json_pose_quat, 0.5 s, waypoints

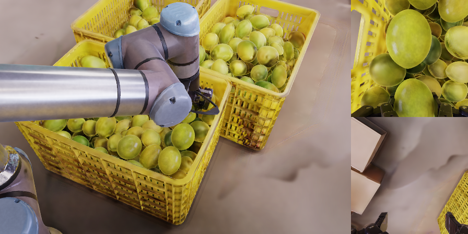R 378 -451 421, 47 1 -88, -1 100 0, 88. L 421 116 199, 11 -6 -99, -5 100 -7, 55. Camera -121 9 828, 63 16 -76, 26 -97 1
{"right": {"position": [0.378, -0.451, 0.421], "rotation": [0.242, -0.005, 0.970, 0.003], "gripper": 0.088}, "left": {"position": [0.421, 0.116, 0.199], "rotation": [0.053, -0.025, 0.998, -0.032], "gripper": 0.055}}

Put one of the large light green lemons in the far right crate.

{"left": {"position": [0.423, 0.118, 0.313], "rotation": [0.054, -0.026, 0.998, -0.034], "gripper": 0.035}}
